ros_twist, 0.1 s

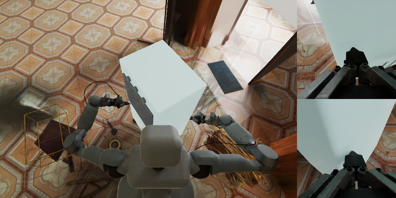R 404 -260 386, 32 80 -51, 93 -35 2, 0. L 531 217 392, 20 -82 -53, -97 -23 -1, 0. Camera -126 37 1634, 49 1 -87, 0 -100 -1

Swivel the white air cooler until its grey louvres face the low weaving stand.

right_twist: {linear: {x: -0.055, y: 0.025, z: 0.000}, angular: {x: 0.01, y: 0.04, z: -0.01}}
right_gripper: {position: 0.000}
left_twist: {linear: {x: 0.052, y: -0.022, z: 0.005}, angular: {x: -0.03, y: -0.02, z: -0.01}}
left_gripper: {position: 0.000}
